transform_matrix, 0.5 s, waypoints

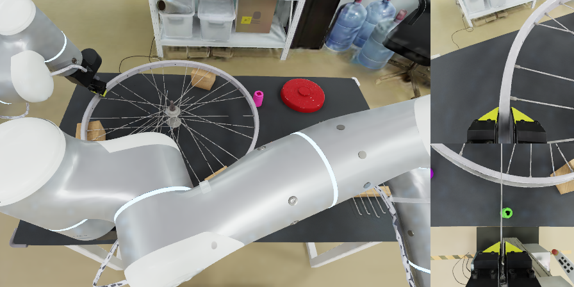R 295 174 138, 4 -10 -99, 4 -99 10, 4. L 797 388 84, 32 -13 -94, -39 -92 0, 14. Camera 150 15 722, 56 -4 -83, -1 -100 4
right matrix: 0.999 0.037 0.038 0.295 0.041 -0.994 -0.098 0.174 0.034 0.100 -0.994 0.138; gripper: 0.004
left matrix: 0.866 -0.386 0.317 0.797 -0.362 -0.923 -0.133 0.388 0.344 0.001 -0.939 0.084; gripper: 0.014

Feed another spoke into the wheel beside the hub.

right matrix: 0.999 0.039 -0.004 0.329 0.038 -0.996 -0.084 0.176 -0.007 0.084 -0.996 0.121; gripper: 0.000
left matrix: 0.867 -0.385 0.318 0.797 -0.361 -0.923 -0.134 0.388 0.345 0.001 -0.939 0.084; gripper: 0.000
